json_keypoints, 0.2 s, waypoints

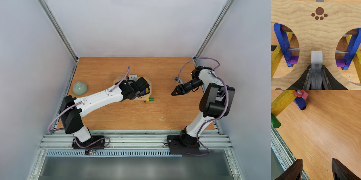R 289 -265 130, -9 67 -74, 44 -64 -63, 39. L 292 26 186, 61 2 -79, 1 -100 -1, 12. Camera -107 4 858, 51 0 -86, 0 -100 0
{"right": {"points": [300.3, -344.4, 218.6, 276.4, -245.7, 148.3, 302.2, -283.4, 111.3]}, "left": {"points": [218.2, 24.4, 281.1, 292.1, 10.6, 186.3, 291.7, 42.3, 186.6]}}

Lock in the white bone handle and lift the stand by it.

{"right": {"points": [300.4, -344.4, 218.9, 276.6, -245.9, 148.3, 302.3, -283.2, 111.7]}, "left": {"points": [211.2, 22.6, 280.7, 294.3, 14.3, 193.9, 293.7, 34.3, 193.7]}}
